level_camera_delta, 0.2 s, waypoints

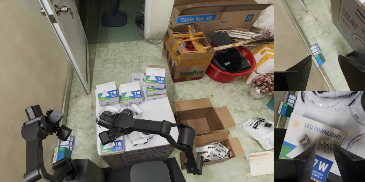R -122 859 286, -24 96 14, 86 14 49, 31. L -428 813 316, -6 90 43, 88 25 -40, 48. Camera 929, -1 83 55, 100 1 0

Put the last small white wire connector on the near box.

R519477504500500500499 L500500500500500500502
